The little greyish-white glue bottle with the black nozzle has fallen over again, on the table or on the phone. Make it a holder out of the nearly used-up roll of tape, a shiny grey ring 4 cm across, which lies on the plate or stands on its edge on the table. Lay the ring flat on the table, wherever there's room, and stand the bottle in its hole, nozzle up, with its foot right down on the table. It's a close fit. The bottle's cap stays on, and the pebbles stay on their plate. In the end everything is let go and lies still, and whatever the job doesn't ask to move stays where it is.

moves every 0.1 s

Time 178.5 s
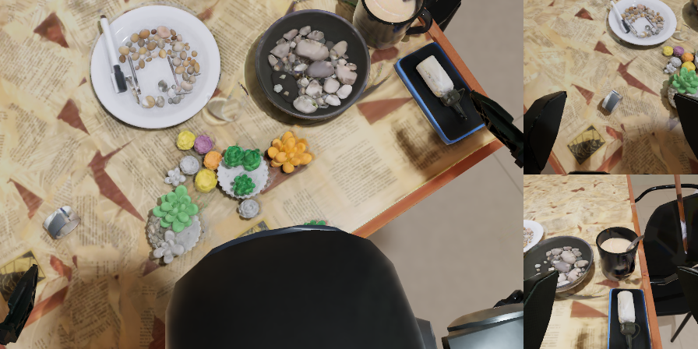C580 R560639299446531578583503556082e566647232 L431639252512559580599501485082e445640193

R500514505497501497490 L496502512502493499492
R500528509494501495490 L491504524505486498492
R501547513491501492483 L495520525505476499489
R501557514490501492488 L500537518503468499492
R500563513491501492490 L512548511502467499491
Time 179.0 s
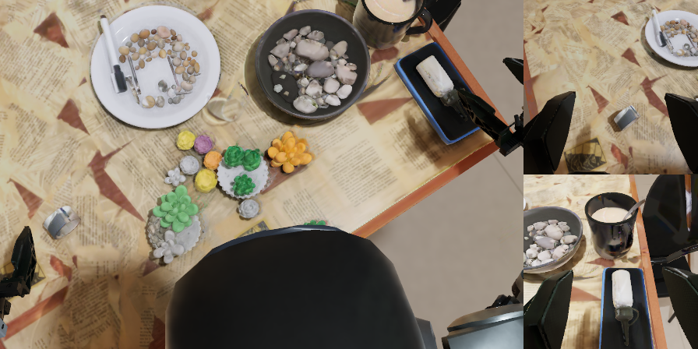C580 R560655303450543575584503554061e564648231 L427649259485556581598501518067e451646195

R500563511492501492495e493503499 L519547509504467500494
R500552509495500494500e496502501 L522546509508465499500
R499540507496500495500 L522546509508464500500
R500521504499500497500 L518540505504471502500
R499507503 L516533503501480504500e533506508
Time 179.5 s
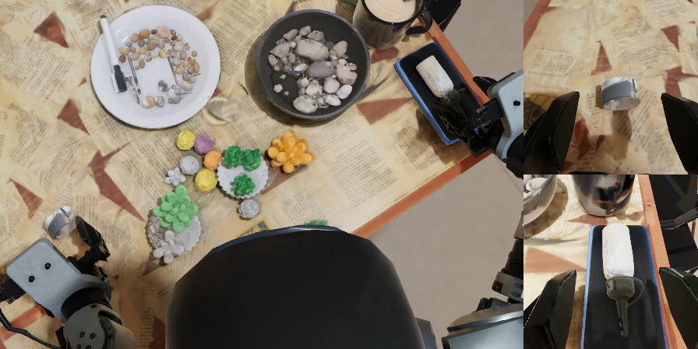C580 R560675305455553572585501552057e562649231 L435671260446554565576498565063e474646187

R499499502 L510516503501491504500e513501503
R499498502 L506504503502497502500
R499498502 L503497502
R499498502 L502497501
R499498502 L502497501
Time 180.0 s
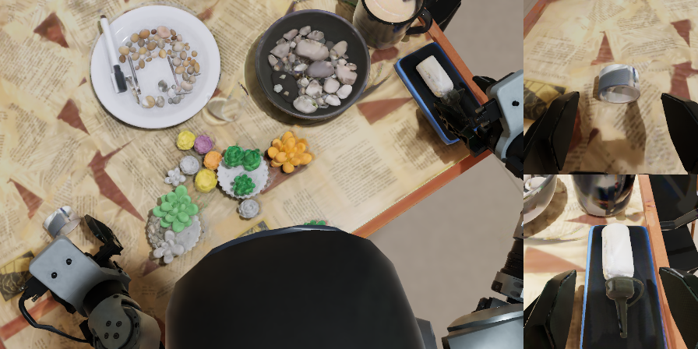C580 R560675305455553572585501553057e562649231 L436675260441552561572499569063e477647188

R499498501 L502497501
R499499501 L501497501
L501497501
L500498501
hold
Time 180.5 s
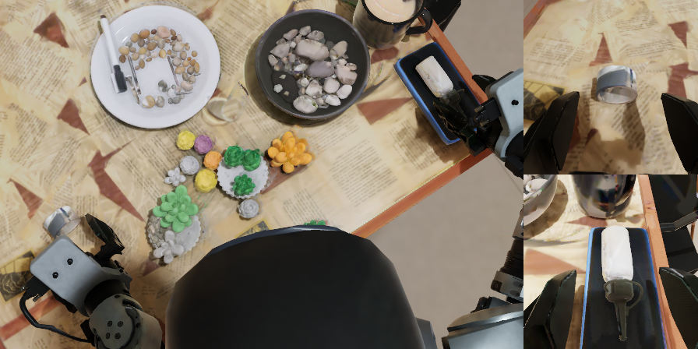C580 R560674306455552572585500553057e562649231 L436674260441552562572499569063e477647188

hold
hold
hold
hold
hold
R497507504500499500495 L497507504
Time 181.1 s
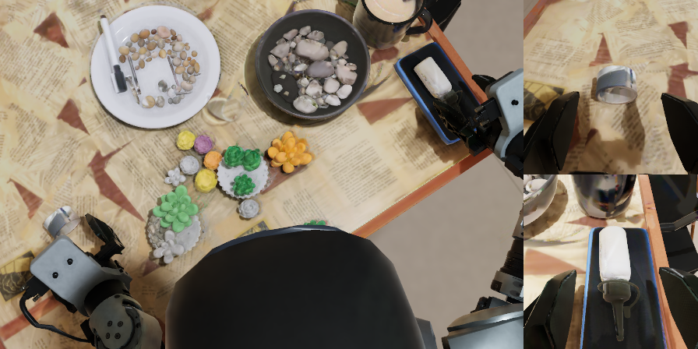C580 R559674306455552572585500553056e561649232 L436674261441552562572499569063e477647188

R495513509500499500495 L493514508500499500500
R493519511499498500494 L490520510499498500500
R493521510 L487521508498497500500
R494517507 L489518505
R497513505 L492514503
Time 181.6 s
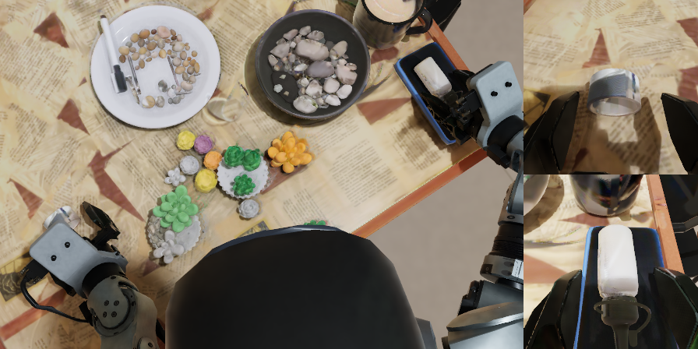C580 R557681310454552571584500554049e560649236 L433681265440552561571498571063e475650193

R498507503500499500469 L495508501499499501468
R499504501500499500469 L497504500500499501468
R500501500500500500483 L498502499500500501482
R500500500499500500493 L499501500500500500491
R500500500499500500493 L499502500499500500491
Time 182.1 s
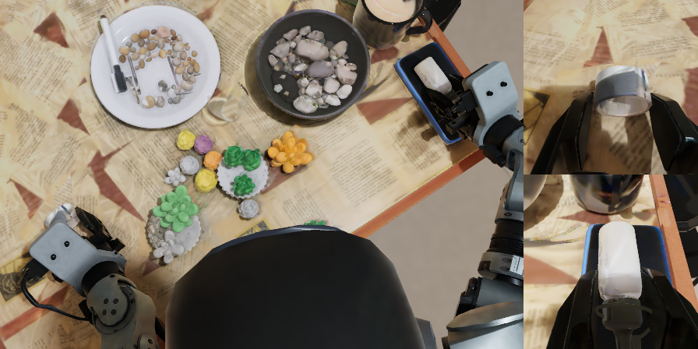C580 R556682311453552571584501555027e560649237 L432682265440552561570498571041e475651193

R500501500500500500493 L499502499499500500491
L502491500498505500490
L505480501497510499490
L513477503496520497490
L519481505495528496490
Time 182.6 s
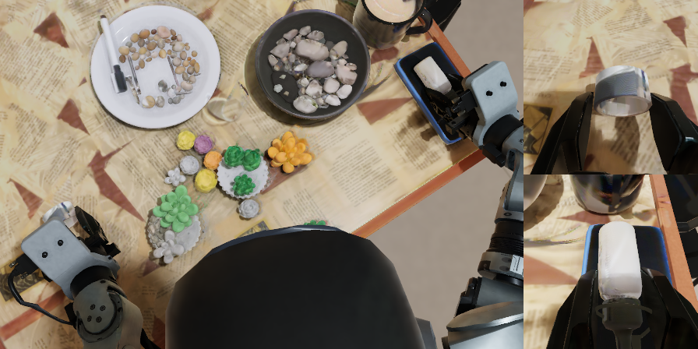C580 R556682311453552571584500555027e560649237 L434677265450555567581502558041e469649191

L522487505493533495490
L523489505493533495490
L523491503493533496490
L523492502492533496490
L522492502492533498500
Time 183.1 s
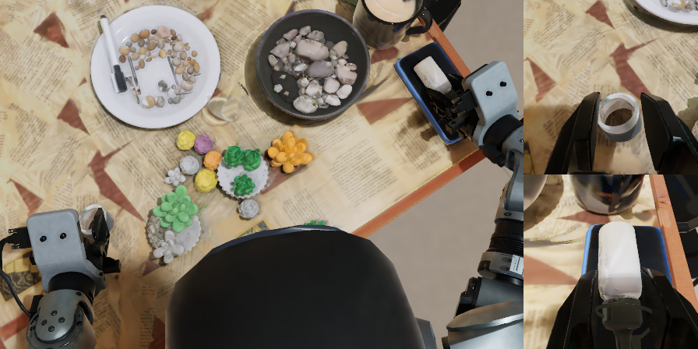C580 R556682311453552571584500555027e560649237 L443672267492565576600502509030e452642189

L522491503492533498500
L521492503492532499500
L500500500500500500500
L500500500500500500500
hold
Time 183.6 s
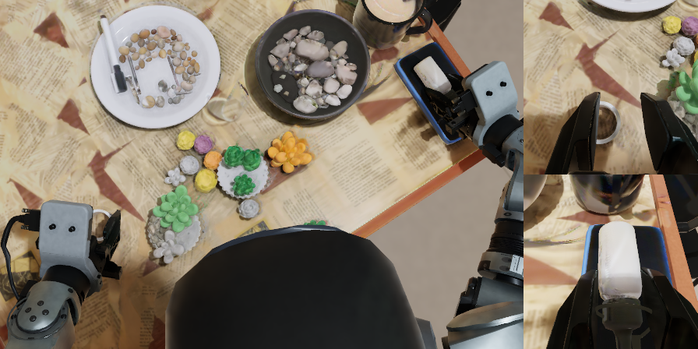C580 R556682311453552571584500555027e560649237 L449671268511569571599501485030e445638191

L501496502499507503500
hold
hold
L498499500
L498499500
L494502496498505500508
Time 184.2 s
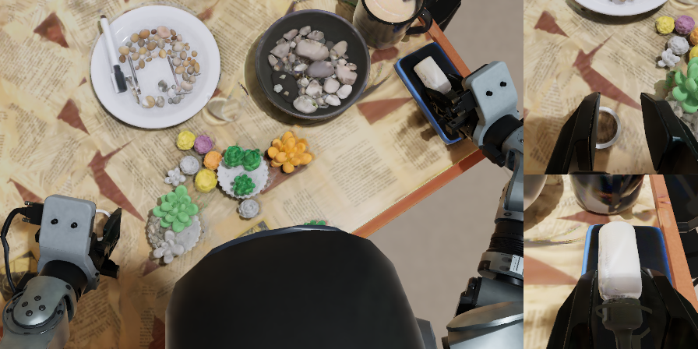C580 R556682311453552571584500555027e560649237 L449670268514570570598501480032e442636192

L490504492496511501508
L484506487494518502518
L482507484493522502514
L483506486494519502514
L486504490496515501508
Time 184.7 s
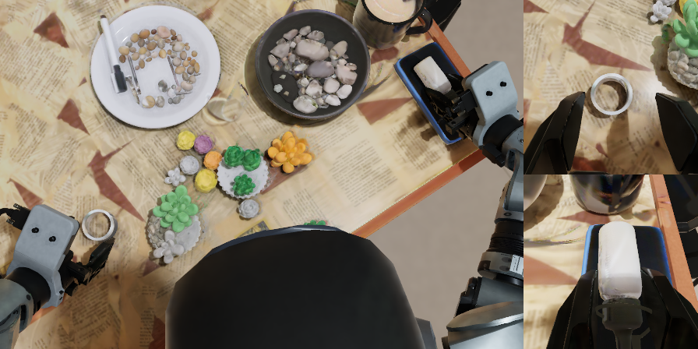C580 R556682311453552571584500555027e560649237 L444674261530577556589499454055e437628192

L491501496499508501500
L494500499500503501500
L497500500
L498500500
L498499500
L498500500
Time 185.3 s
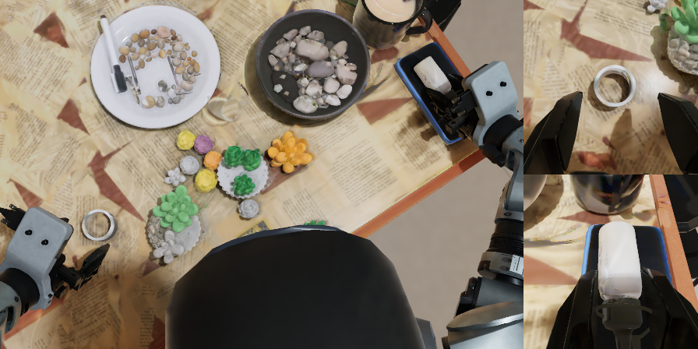C580 R556682311453552571584500555027e560649237 L443674260533578554587499450057e436627192

L498499501
L498499501
L498499501
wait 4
L502508503
L504516507
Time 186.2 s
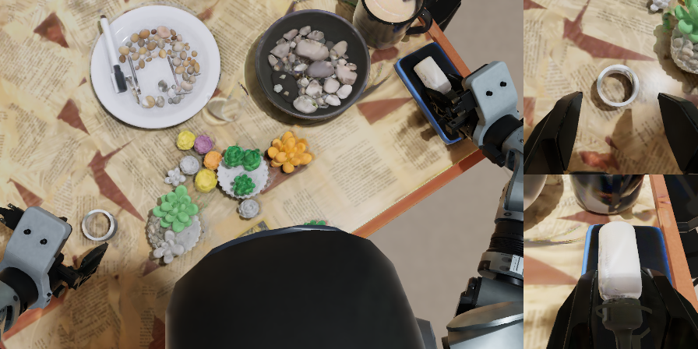C580 R556682311453552571584500555027e560649237 L442674260532578554587499450057e436627193

L507523508
L507525506
L506521503
L505516501
L503509500499501500473
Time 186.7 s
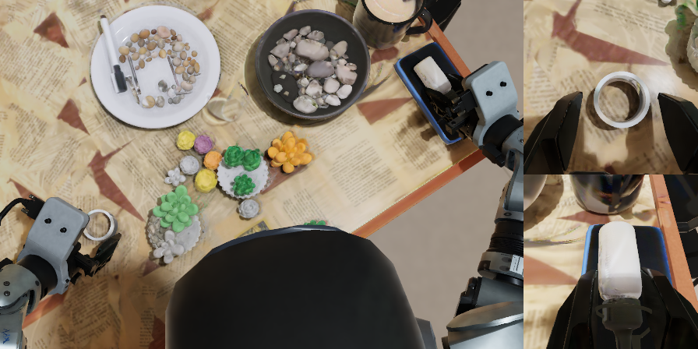C580 R556682311453552571584500555027e560649237 L444683264532578554587499450052e436632197

L503505500499501500473
L502502499499500500485
L502502499499500500493
L501502499499500499493
L502502499499500499493
L505488500499501499490
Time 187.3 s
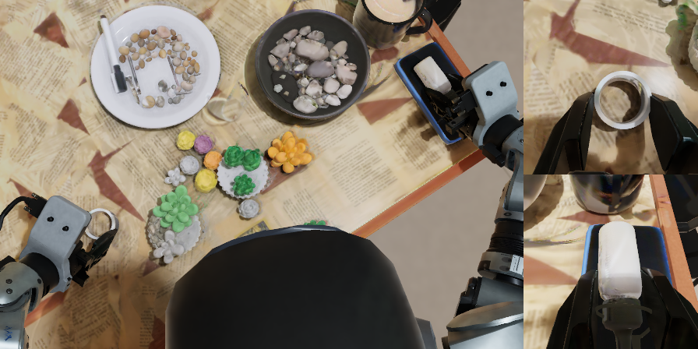C580 R556682311453552571584500555027e560649237 L445683264532578554586499449039e435632198

L508473502499502500490
L523458513501506499490
L535453521502509499490
L546455523501511499490
L550461518499512499490
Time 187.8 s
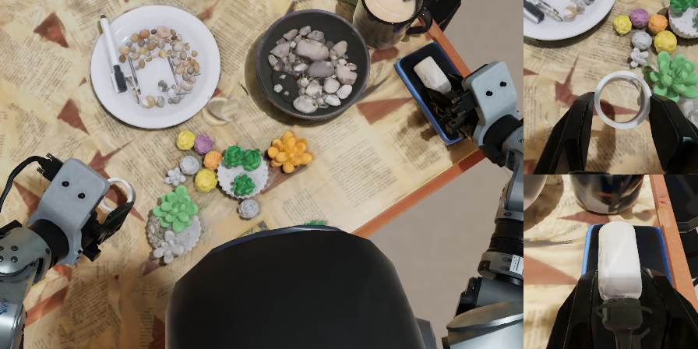C580 R556682311453552571584500555027e560649237 L456665273537576552580502440039e431629208

L555470513497513499490
L557477509495513499490
L560486506494513500490
L560492504493513501490
L559501503493512502490
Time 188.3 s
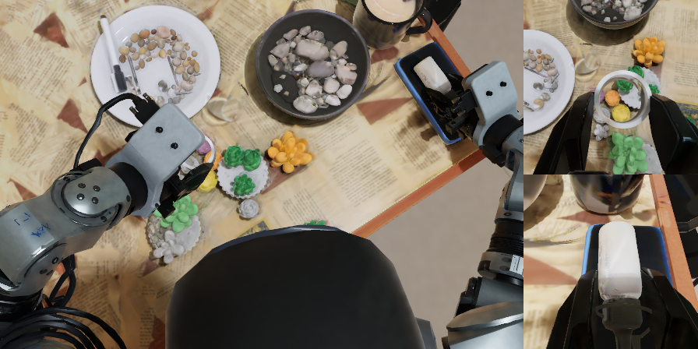C580 R556682311453552571584500555027e560649237 L482652282547576545567503426039e436634237

L561504503493511501490
L563511503495510501490e529494539
L563515504497509501490e532495533
L561523503498507500490
L560526504500505500490
